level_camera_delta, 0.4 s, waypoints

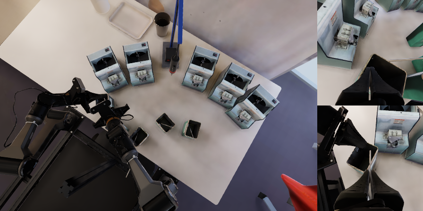R -216 803 127, -36 76 54, 85 3 52, 2. L -289 856 196, 71 66 24, 50 -24 -83, 0. Camera 989, 1 98 17, 100 -1 0

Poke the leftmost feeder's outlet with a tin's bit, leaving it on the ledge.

R526514542518508510498 L496460501504499502500
